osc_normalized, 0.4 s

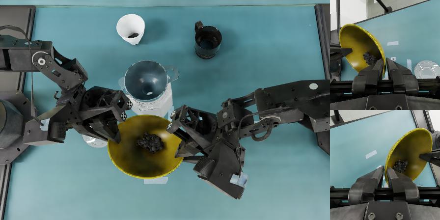R -94 -19 206, -25 61 -75, 43 77 48, 3. L -65 112 210, -51 -41 -75, -2 88 -47, 2. Camera -168 -15 779, 28 5 -96, 2 -100 -4

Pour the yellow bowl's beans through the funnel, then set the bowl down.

[0.094, 0.139, 0.104, 0.096, 0.371, 0.001, 1.00, 0.096, 0.133, 0.113, 0.094, 0.361, 0.006, 1.00]
